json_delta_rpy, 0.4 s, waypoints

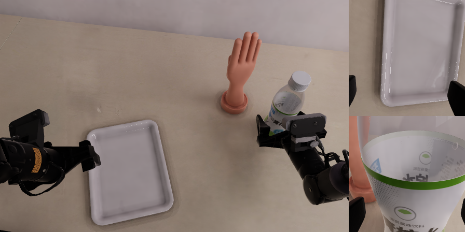R 428 -250 73, 90 32 -29, 33 -94 0, 99. L 172 185 153, 35 -16 -92, 38 -88 30, 99. Camera -8 -58 694, 53 10 -84, 19 -98 0

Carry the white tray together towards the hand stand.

{"right": {"position": {"x": -56.7, "y": -15.2, "z": 19.5}, "rotation": {"roll": -1.7, "pitch": 5.6, "yaw": 0.4}}, "left": {"position": {"x": -0.2, "y": -0.2, "z": 0.0}, "rotation": {"roll": 0.5, "pitch": 0.0, "yaw": -0.4}}}
